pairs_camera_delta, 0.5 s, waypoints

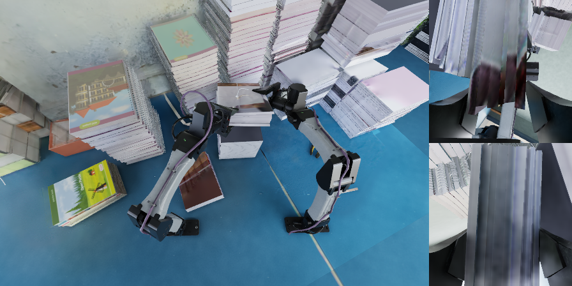R 196 -213 810, -67 -47 58, 10 71 69, 86. L 74 -104 671, 51 -49 71, 15 -76 -63, 64. Camera 921, -2 -45 -89

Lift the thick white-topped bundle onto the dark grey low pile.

R: position x=+0 y=-17 z=-20 rotation rx=+7.3 ry=-1.7 rz=+1.0 grip=-44 | L: position x=+0 y=+0 z=-6 rotation rx=+0.7 ry=+1.6 rz=-0.7 grip=-34
